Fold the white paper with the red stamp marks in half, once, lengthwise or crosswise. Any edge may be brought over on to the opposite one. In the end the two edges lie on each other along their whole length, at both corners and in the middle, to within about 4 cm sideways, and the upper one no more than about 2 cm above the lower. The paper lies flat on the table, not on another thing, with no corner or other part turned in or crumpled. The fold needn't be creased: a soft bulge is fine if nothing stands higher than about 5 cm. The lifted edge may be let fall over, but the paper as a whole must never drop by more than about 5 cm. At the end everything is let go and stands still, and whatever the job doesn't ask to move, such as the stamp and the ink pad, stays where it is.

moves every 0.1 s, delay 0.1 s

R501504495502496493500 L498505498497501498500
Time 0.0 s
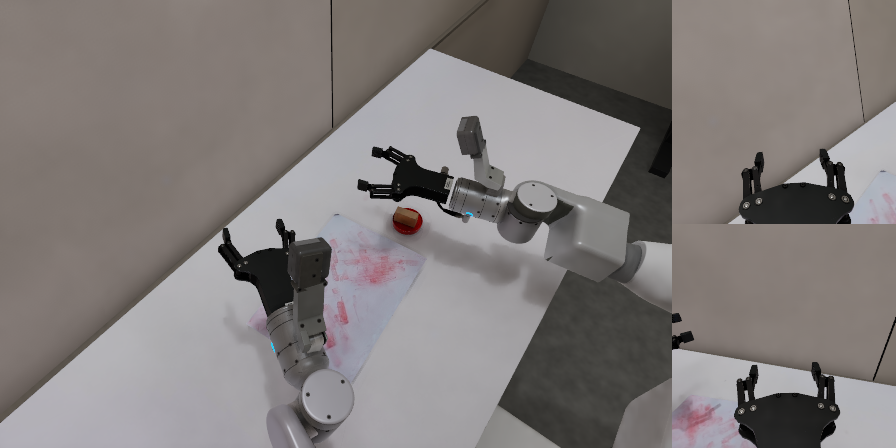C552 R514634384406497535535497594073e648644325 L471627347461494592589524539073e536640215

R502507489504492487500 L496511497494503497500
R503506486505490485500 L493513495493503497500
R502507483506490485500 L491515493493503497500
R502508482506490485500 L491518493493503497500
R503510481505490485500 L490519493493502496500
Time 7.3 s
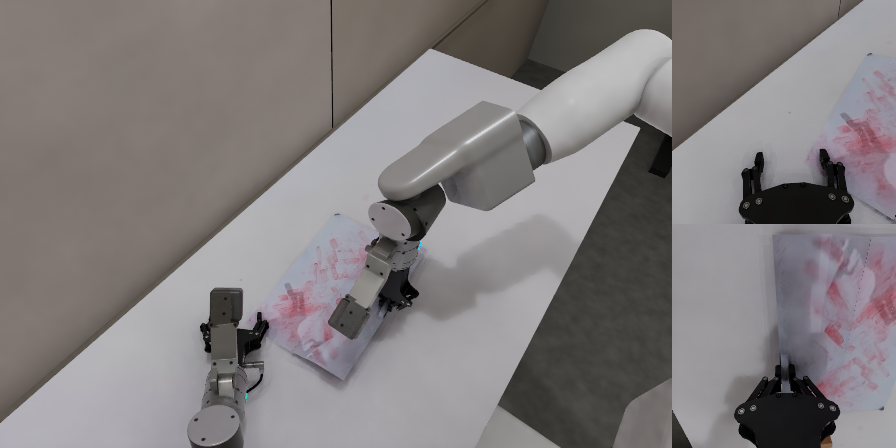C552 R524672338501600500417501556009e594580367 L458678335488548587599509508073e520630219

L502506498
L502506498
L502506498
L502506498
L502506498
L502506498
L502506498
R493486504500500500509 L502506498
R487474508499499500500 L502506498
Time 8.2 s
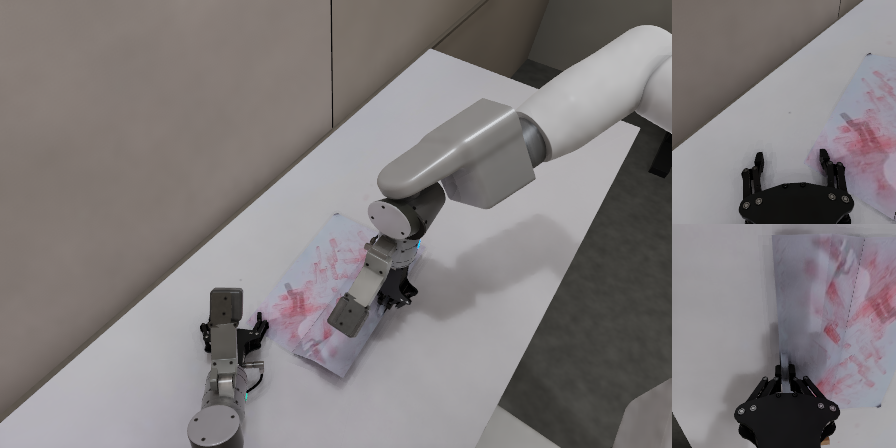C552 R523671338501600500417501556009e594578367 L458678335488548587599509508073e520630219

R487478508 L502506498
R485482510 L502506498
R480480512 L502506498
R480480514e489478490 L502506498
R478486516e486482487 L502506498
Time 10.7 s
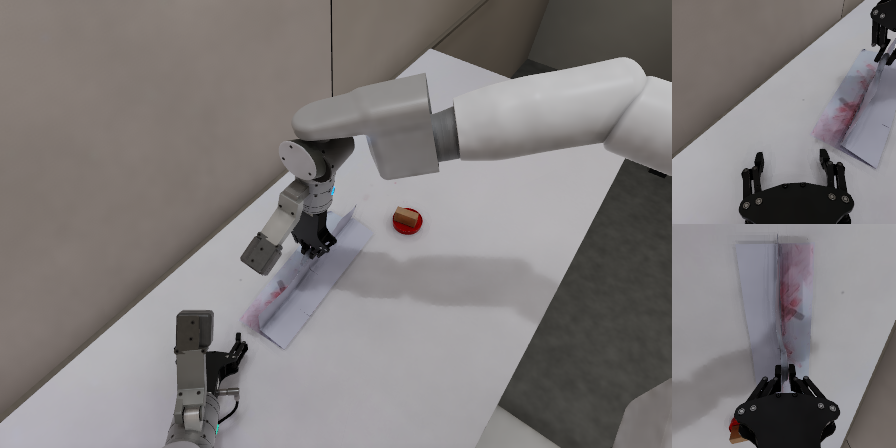C552 R490666360493600504417491555009e574577348 L451672323489550586599509508073e518626212

R500503500 L497497496
L498498498
L499498499
L499498499
hold
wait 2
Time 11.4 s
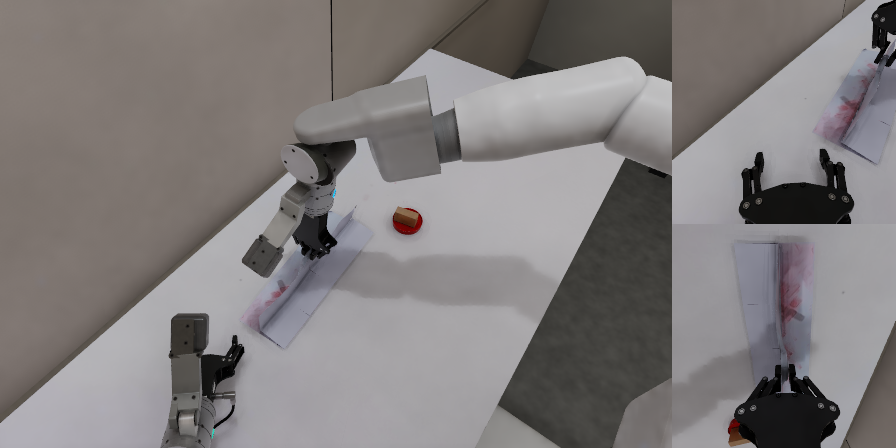C552 R490667360492600505417490555009e574577348 L450671322488550586599509508073e518626211

hold
hold
R498500500500500500540
R497501501501500500540
R497497501501500500540
R498494501501500501532
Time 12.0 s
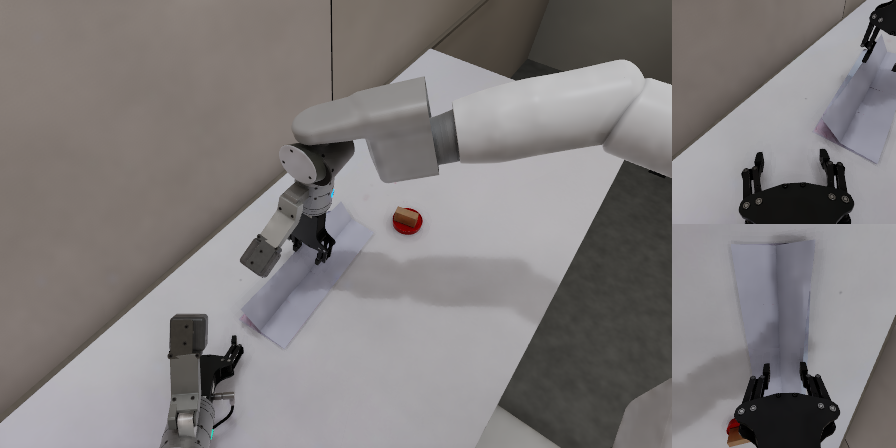C552 R489667361491599506417490555046e574577348 L450671322488550586599509508073e518626211

R501482500500500501520
R505472497500500500509
R509463493
R514461488
R509475492
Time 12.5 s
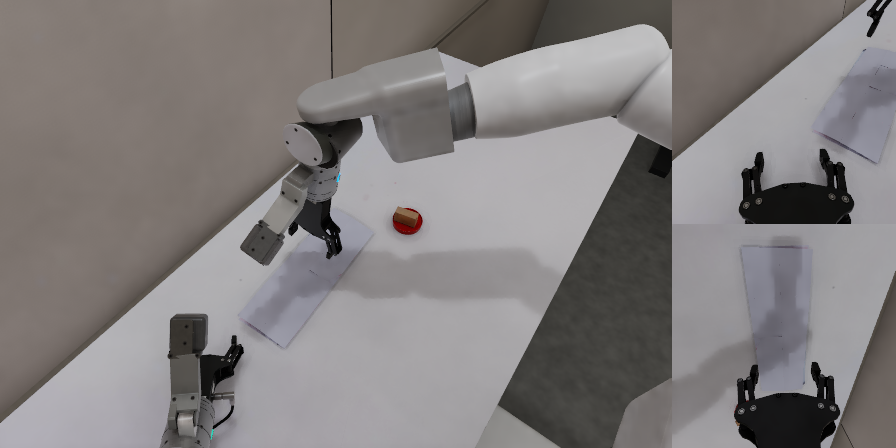C552 R492655359491599507418489556071e577570351 L450671322488550586599509508073e518626211

R502491496
R501500498
hold
hold
hold
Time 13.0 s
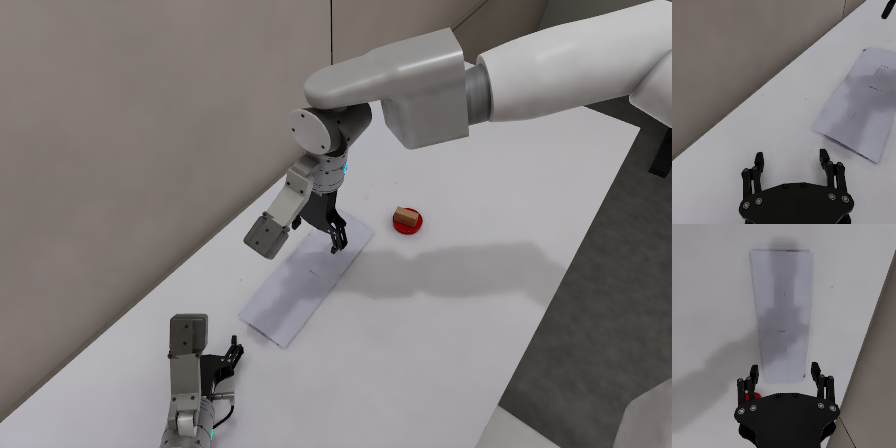C552 R493651358491599507417488555071e580565353 L450671322488550586599509508073e518626211

hold
hold
hold
hold
hold
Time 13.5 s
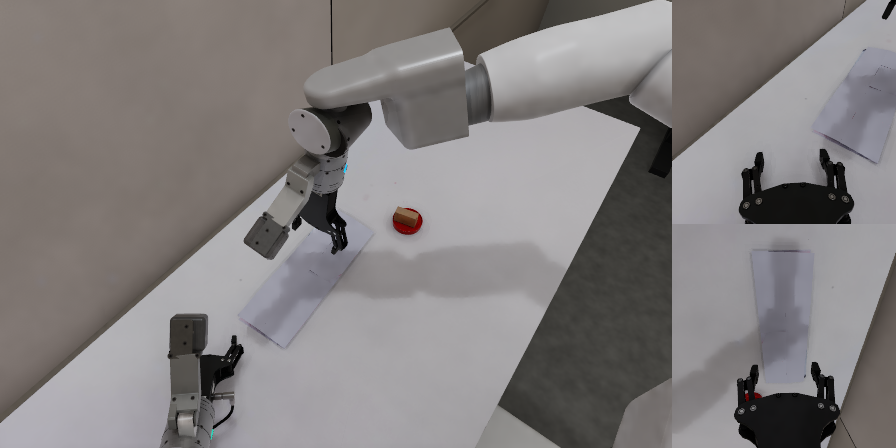C552 R493651358491599507417489555071e580565353 L450671322488550586599509508073e518626211

hold
hold
hold
hold
hold
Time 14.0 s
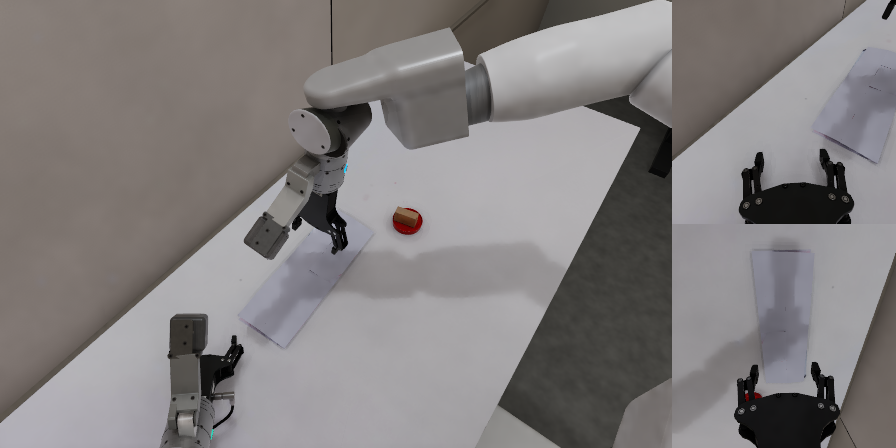C552 R493651358491599507417489555071e580565353 L450671322488550586599509508073e518626211

done
